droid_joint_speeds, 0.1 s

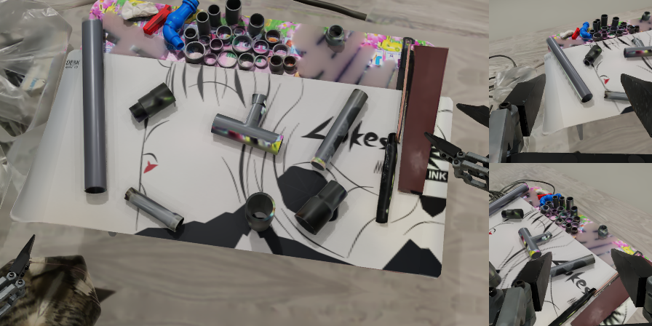R joints -105 27 75 133 68 -41 -10, 441 -276 244, 77 40 -50, 47 -88 2, 56. L joints 102 -38 -76 -134 -51 41 26, 422 267 255, 78 -45 -44, -54 -84 -10, 66. Camera 171 41 1043, 32 -7 -94, -22 -97 0

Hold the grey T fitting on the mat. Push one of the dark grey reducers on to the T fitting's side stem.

[0.24, -0.79, -0.43, -0.15, 0.44, 0.17, 0.31, 0.46, -0.10, 0.60, 0.22, 0.02, -0.32, 0.00, -0.14, 0.35]
